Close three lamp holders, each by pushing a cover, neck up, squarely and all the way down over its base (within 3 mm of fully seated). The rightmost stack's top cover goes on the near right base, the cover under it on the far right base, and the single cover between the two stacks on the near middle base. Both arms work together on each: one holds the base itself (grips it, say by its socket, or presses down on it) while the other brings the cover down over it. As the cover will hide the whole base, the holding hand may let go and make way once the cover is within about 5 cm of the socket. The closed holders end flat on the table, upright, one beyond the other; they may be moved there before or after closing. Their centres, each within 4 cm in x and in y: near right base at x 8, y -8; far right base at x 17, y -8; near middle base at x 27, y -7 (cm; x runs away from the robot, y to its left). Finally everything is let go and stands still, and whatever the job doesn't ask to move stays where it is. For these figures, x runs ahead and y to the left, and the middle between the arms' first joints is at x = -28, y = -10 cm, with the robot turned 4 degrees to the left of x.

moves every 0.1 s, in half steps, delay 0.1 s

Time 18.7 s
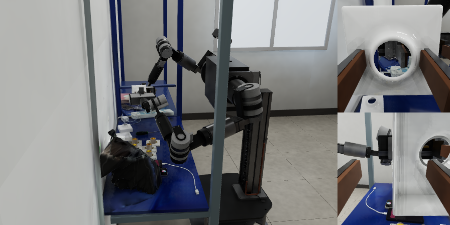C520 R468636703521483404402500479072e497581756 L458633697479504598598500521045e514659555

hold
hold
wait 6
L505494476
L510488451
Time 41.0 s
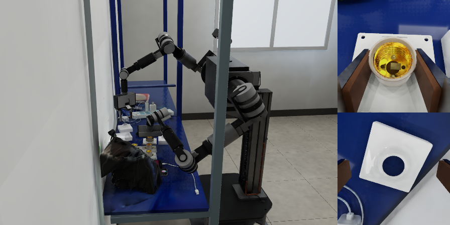C520 R429694739500600500423500436073e499576756 L471707697493568573600500510033e527689584

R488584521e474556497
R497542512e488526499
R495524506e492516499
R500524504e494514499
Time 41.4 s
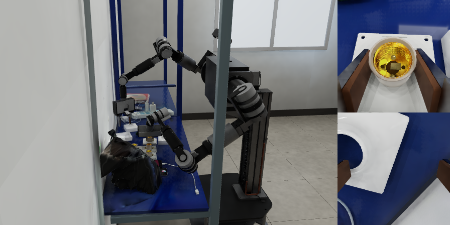C520 R427703741500600500423499436074e496582756 L471707697493568573600500510033e527689584

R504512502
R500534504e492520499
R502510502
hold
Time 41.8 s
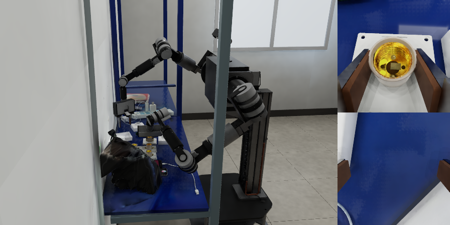C520 R427705742500600500423500436074e496582756 L471707697493568573600500510033e527689584

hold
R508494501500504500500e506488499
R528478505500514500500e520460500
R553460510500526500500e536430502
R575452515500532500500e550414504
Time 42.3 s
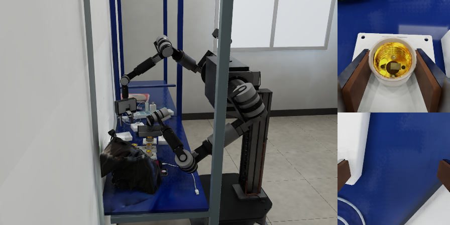C520 R436699744500600500414500448074e502572757 L471707697493568573600500510033e527689584

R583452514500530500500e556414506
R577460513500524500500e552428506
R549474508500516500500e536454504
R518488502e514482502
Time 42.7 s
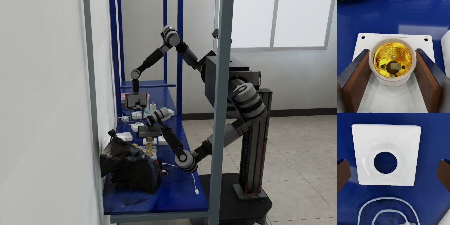C520 R449692746500600500407500462074e509561757 L471707697493568573600500510033e527689584

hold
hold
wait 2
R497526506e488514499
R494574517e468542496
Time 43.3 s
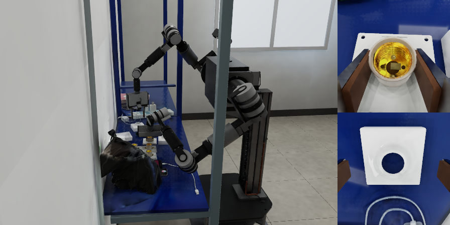C520 R448697747500600500407500462074e508562757 L471707697493568573600500510033e527689584

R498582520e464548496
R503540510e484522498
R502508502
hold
